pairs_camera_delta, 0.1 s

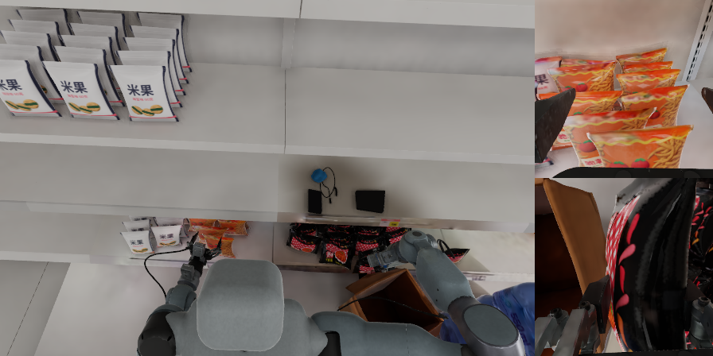R 426 338 1211, -13 40 91, -28 -89 36, 45. L -244 240 1290, 20 -64 74, 98 19 -11, 101. Camera 1602, 2 -55 -84

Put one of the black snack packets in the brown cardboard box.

R: position x=+24 y=+5 z=-16 rotation rx=-0.4 ry=+0.2 rz=-2.0 grip=-6
